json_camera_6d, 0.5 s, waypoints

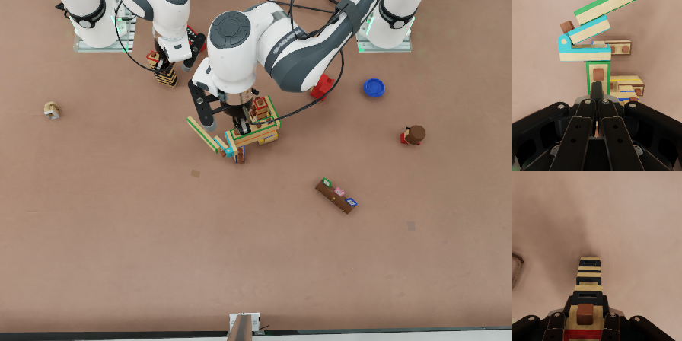R -293 -340 1113, -28 22 93, -34 89 -31, 32. L -45 -119 892, -1 32 95, -35 -89 30, 1. Camera 1050, 2 -32 -95
{"right": {"position": [-0.293, -0.340, 1.113], "rotation": [0.900, 0.400, 0.172, -0.336, 0.889, -0.310], "gripper": 0.032}, "left": {"position": [-0.045, -0.119, 0.892], "rotation": [-0.937, 0.328, -0.120, -0.349, -0.888, 0.298], "gripper": 0.001}}

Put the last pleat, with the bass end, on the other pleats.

{"right": {"position": [-0.292, -0.337, 1.128], "rotation": [0.900, 0.399, 0.174, -0.336, 0.892, -0.302], "gripper": 0.000}, "left": {"position": [-0.045, -0.119, 0.892], "rotation": [-0.937, 0.329, -0.120, -0.350, -0.888, 0.299], "gripper": 0.000}}
